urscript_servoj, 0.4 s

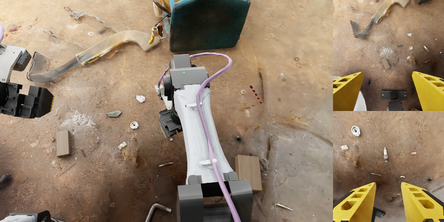R joints 20 113 100 -75 -2 -20, 357 -75 131, 2 4 -100, 65 -76 -2, 47. L joints 14 76 96 -84 5 11, 267 261 304, 45 2 -89, 4 -100 0, 93. Camera 101 -106 744, 43 12 -89, 26 -97 0
servoj([0.3412, 1.9702, 1.7477, -1.3167, -0.0365, -0.3555]) # right
rq_move(126) # right
servoj([0.2413, 1.3327, 1.6744, -1.4585, 0.0923, 0.1853]) # left
rq_move(0) # left

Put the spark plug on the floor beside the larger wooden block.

servoj([0.3966, 2.0875, 1.7730, -1.2665, -0.0019, -0.3840]) # right
rq_move(135) # right
